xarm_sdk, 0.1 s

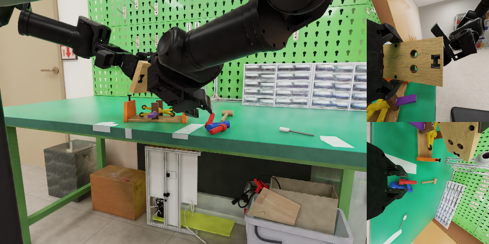R 409 -182 63, 86 -16 -49, 0 -95 32, 39. L 441 -29 155, 11 -90 -42, 3 43 -90, 96. Camera -280 -426 172, 90 40 -19, 41 -91 0
right.set_servo_cartesian([408.5, -182.0, 62.5, 146.9, -54.6, 28.2])
right.set_gripper_position(308)
left.set_servo_cartesian([441.0, -28.6, 154.8, -114.9, 4.3, -174.7])
left.set_gripper_position(755)

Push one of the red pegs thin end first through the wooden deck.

right.set_servo_cartesian([408.6, -182.1, 62.5, 147.0, -54.6, 28.2])
right.set_gripper_position(318)
left.set_servo_cartesian([439.1, -45.1, 158.5, -112.7, 4.4, -175.5])
left.set_gripper_position(428)
